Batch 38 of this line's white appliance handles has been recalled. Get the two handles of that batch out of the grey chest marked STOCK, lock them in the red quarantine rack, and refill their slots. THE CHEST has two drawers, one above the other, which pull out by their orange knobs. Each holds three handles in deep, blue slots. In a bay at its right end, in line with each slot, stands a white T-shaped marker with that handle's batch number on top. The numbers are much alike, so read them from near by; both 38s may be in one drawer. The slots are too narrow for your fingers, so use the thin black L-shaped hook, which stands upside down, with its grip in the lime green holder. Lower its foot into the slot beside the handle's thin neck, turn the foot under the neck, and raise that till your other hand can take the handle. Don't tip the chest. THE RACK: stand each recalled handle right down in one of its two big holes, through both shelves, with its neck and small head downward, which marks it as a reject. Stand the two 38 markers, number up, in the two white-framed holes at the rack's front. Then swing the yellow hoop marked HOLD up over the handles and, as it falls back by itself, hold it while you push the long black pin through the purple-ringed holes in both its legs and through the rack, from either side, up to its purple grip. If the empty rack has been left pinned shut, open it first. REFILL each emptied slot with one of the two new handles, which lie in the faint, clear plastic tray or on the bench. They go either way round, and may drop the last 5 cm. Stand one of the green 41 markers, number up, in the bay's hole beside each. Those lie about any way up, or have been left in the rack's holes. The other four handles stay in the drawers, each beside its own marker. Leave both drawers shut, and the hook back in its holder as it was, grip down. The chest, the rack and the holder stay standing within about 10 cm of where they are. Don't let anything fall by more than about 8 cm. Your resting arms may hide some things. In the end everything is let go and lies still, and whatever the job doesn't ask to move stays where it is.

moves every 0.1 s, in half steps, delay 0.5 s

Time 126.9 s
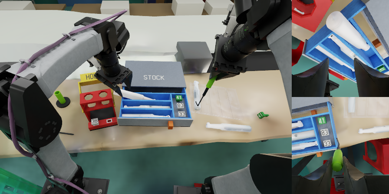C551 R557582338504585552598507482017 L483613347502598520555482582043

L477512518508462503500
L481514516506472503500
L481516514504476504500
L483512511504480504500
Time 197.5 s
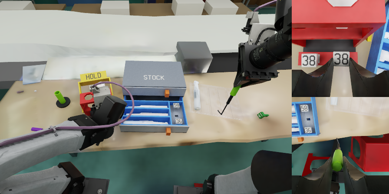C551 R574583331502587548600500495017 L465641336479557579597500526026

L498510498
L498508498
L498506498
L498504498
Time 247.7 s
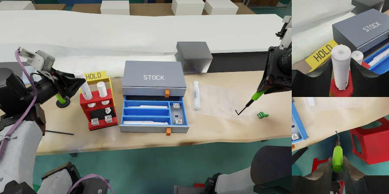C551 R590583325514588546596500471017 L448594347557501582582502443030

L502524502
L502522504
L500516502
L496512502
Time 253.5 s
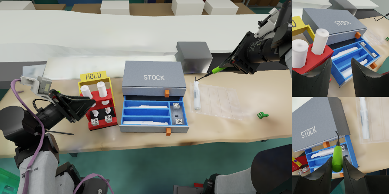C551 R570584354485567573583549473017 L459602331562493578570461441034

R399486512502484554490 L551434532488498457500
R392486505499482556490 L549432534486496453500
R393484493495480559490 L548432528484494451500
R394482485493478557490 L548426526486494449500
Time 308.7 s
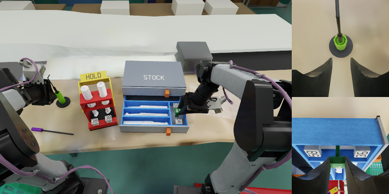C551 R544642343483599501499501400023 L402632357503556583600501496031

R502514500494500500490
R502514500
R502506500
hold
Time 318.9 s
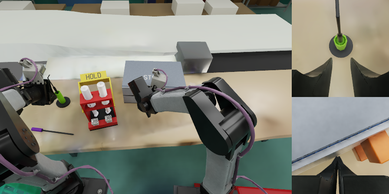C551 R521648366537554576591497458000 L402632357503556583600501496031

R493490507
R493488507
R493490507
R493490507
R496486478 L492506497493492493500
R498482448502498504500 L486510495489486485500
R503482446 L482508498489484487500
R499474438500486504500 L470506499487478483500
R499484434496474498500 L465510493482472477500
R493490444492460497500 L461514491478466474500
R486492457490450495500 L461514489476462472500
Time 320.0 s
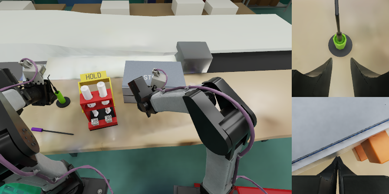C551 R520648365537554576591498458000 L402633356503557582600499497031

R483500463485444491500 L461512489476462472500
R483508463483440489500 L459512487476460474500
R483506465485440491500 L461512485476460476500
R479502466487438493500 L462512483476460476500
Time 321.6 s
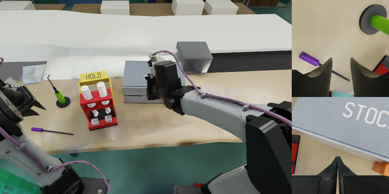C551 R506624361459552575590513541000 L390642341504592538564469570031

R461496461494434504500 L473504468467458487500
R461494461494434504500 L473504468465458489500
R455494468499434506500 L475512468465458491500
R454494480501434510500 L475522466465460491500
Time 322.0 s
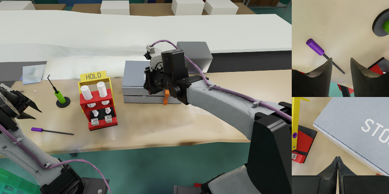C551 R502615360438549561575515564000 L387642336508597524546475585031

R445510495505436514500 L480542474473470494500
R440520507507438515500 L481558486482480498500
R437532515509444517500 L487546493488488501500
R438538521509450517500 L495532490490492499500
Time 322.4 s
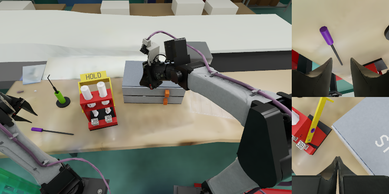C551 R498611359425549544558517580000 L386641331514598511529486595031

R445536517507458517500 L501522488492494497500
R445536519507462517500 L501522488492496497500
R444536523509462517500 L501522488492496497500
R442540525509462517500 L501522488492498497500
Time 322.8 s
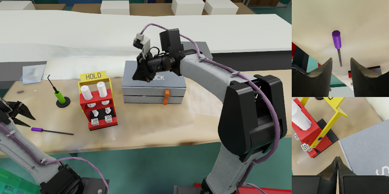C551 R488610366412541522530514594000 L383646329516599502515495599031

R441544519505466516500 L501518490494498499500
R445540509503470514500 L501512494
R448534496501472512500 L500504496
R451530488499474510500
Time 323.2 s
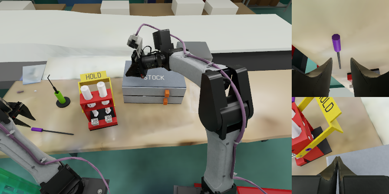C551 R482614375407533512516508598000 L383647329516599502514496599031

R456530482497476508500
R460530475494480504500
R463532469492484503500
R463530467490486501500
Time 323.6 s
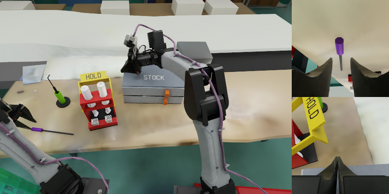C551 R475618384404526505505500600000 L383649327517599499513499599031

R463532467490486501500
R465534469488488501500
R467538469488488501500
R471538468486490499500
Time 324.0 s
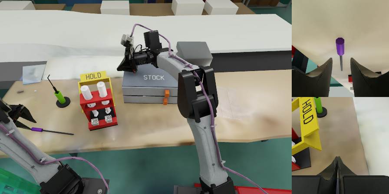C551 R470618387402522500499496600000 L383649327517599499513499599031

R477536468484490497500
R481532469486490497500
R483532469486490497500
R485534469486490497500
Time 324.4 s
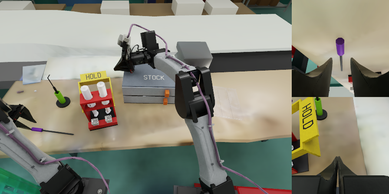C551 R467618387402521498497493600000 L383649327517599499513499599031

R485538469486492497500
R486532473488492499500
R492524479490494499500
R499522486492496499500
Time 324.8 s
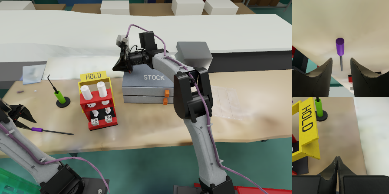C551 R466618387402520498496494600000 L383649327517599499513499599031

R503518492494500499500
R504514496
hold
R500490502
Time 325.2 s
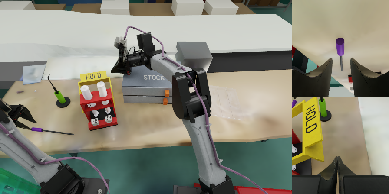C551 R464620385402521494493497600000 L383649327517599499513499599031

R500490504
R500492502
R500492502
R500494502
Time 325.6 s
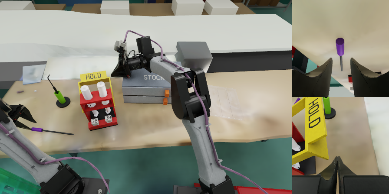C551 R464624383403521492492501600000 L383649327517599499513499599031

R502494502
R502494502
R502494502
R502494502
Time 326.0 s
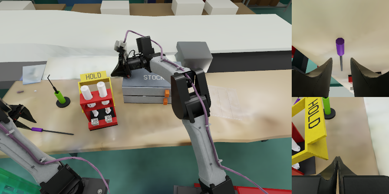C551 R464624383403521492492501600000 L383649327517599499513499599031

R494496499 L504508500
R486498497 L506514498500498498500
R478500496500500500500 L508520497
R471504492 L506520500
R475504494 L504514500
R478508498 L504514500
R480510500498500498500 L504518502
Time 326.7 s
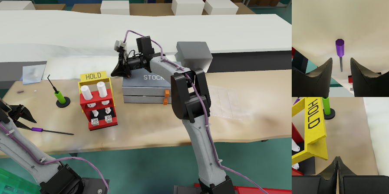C551 R463624383402521493493500600000 L383650327517599499513499599031

R480512502 L504520500
R478512502 L506522500
R476514504 L504522500
R476514504 L504520500
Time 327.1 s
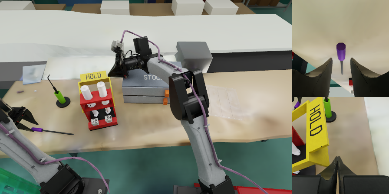C551 R460623382402520492492500600000 L384652327517599499513499599031

R481512508 L504514500
R487510509 L504508500
R489508511 L502506502
R491508511 L502506502
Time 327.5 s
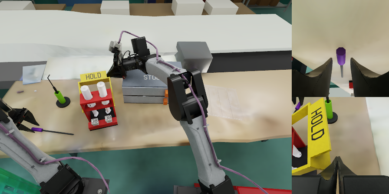C551 R458623380403521491491501600000 L384655327516599499513499599031

R491508509 L502504502
R491508509
R493506507
R494504504
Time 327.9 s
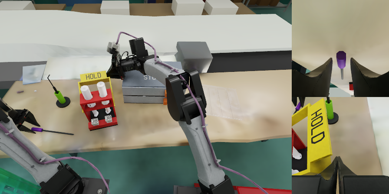C551 R457624380403521491491501600000 L384656326517599499513499599031

hold
hold
hold
hold
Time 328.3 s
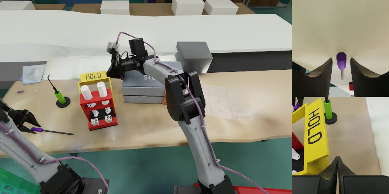C551 R456625381403521492492501600000 L384657326517598498512499599031

hold
L500500500500500500468
L500500500500500500468
L500500500500500500486
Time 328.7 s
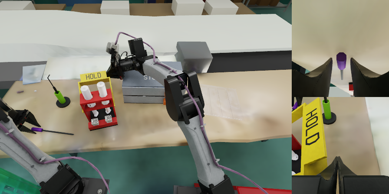C551 R455625381403521492492500600000 L384657326517598498512500599031

L500500500500500500486
L500500500500500500486
R505494488498500500500 L489474509502500506490
R508486479496500498500 L479448516507500509490
R510478473 L477436518507500511490
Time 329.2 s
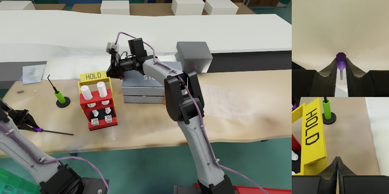C551 R455625381403521492492500600000 L384657326517598498512500599014

R510458471 L481430516507500511490
R509440469 L493416507509496509490
R509430465 L498400502513492507490
R508420457 L498394500521480508490
R510416455 L498400500529468510490
R512414451 L508408495533460507490
R514416447 L521416490532458503490
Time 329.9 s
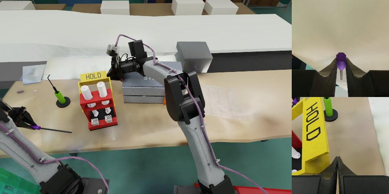C551 R456627380403523492493504600000 L384653327518598498512500599014

R513418441 L536424495530460500490
R513420435 L544428502530460500490
R512426431 L553446512522472500490
R512432429 L556460517516482501490
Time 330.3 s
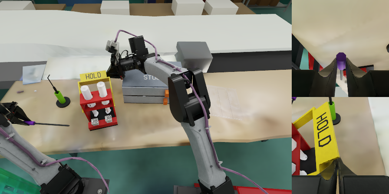C551 R458619376403523493493503600000 L384639325515598509498491600014

R514440427 L539476515510490499490
R516444424 L525482512506496500490
R516450422 L515484509506500501490
R516458422 L513484507506502503490
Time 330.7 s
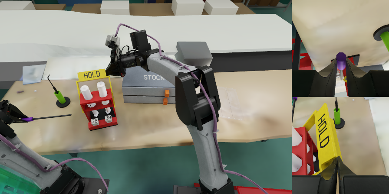C551 R460610370403523493494502600000 L390630324512596525479478595014

R518466426 L513486507504502504490
R518472430 L511484507504502506490
R516478447 L508486505504502504490
R514482455 L504490502
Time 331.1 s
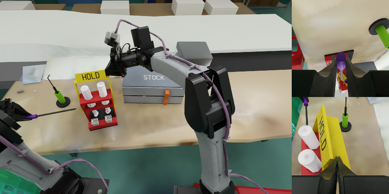C551 R461604363403523493493502600000 L393629324512596527473477594014

R515484461
R513486465
R513486469
R513488469
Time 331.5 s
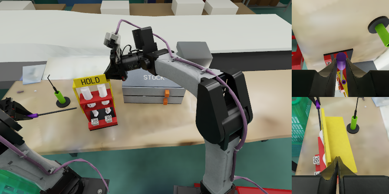C551 R463600353403522491492503600000 L394628325511595528474475593014

R513488469
R510484479
R505482490
R503478494504500504500
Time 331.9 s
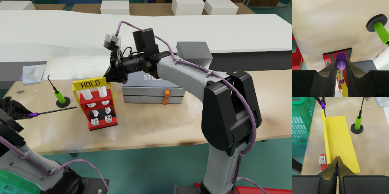C551 R464600349403522491491503600000 L394627325511595529474474593014

R503478494
R503478494
R503478494
R503478494504500504500
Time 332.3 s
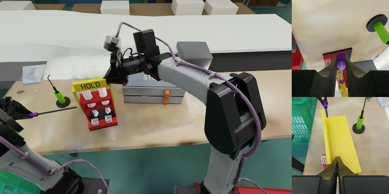C551 R464600348403522491491503600000 L394627325511595529474474593014

R503480494
R505482492
R505484494
R503490494
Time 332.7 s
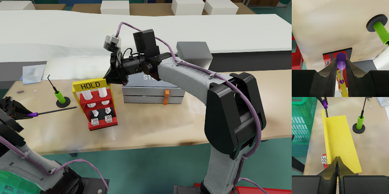C551 R464599348403522491491503600000 L394627325511595529474474593015

R502502496
R502508498
R502510498
R502510498
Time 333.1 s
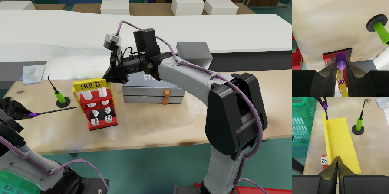C551 R464597347403521491492501600000 L394627325511595529474474593015

R500508498
R500506500
R500504500
R500504500
hold
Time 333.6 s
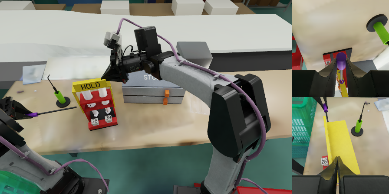C551 R464596347402520492492501600000 L394627325511595529474474593015

hold
L502500502
L504500502
L509500507500502500490
L513500511500504498490
L515500513500504498490
L515500513500504498490
L515500513500504498490
L515500513
L511500511
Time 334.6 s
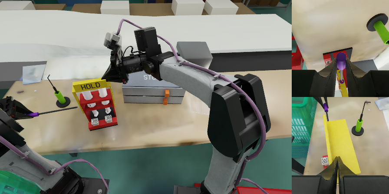C551 R465596347403521492492501600000 L395627326511595529475474593015

L515502513500504498490
L515502513
L511502507
L511502507498502498490
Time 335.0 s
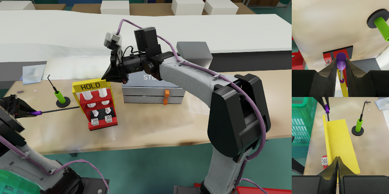C551 R465596347403521492492501600000 L397627328512595529478474594014

L513504509
L509502507
L506502503
hold
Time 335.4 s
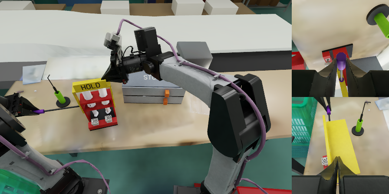C551 R465596347403521491491501600000 L399627329513595529480474595014

hold
hold
hold
hold
